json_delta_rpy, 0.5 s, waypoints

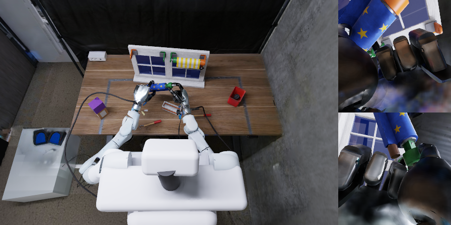R 550 15 252, 45 83 32, -87 33 37, 34, tips -23 -140 244, -23 -186 245, -5 -142 145, 20 -138 143, 37 -147 131. L 572 126 211, 73 -37 -58, 67 19 72, 40, tips -45 142 232, -45 193 230, -20 155 132, 0 156 130, 15 166 116. Camera -180 -10 1308, 46 2 -89, 2 -100 -2

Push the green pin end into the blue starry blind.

{"right": {"position": {"x": 1.5, "y": 9.2, "z": -4.4}, "rotation": {"roll": 0.1, "pitch": 0.0, "yaw": 0.0}, "grip": 0.12, "thumb": {"thumb_x": 0.0, "thumb_y": 0.1, "thumb_z": 0.0}, "index": {"index_x": -0.3, "index_y": -0.9, "index_z": 0.2}, "ring": {"ring_x": 0.1, "ring_y": 0.1, "ring_z": 0.2}}, "left": {"grip": 0.16, "thumb": {"thumb_x": 0.0, "thumb_y": -0.2, "thumb_z": 0.0}, "index": {"index_x": -0.2, "index_y": 0.4, "index_z": 0.1}}}
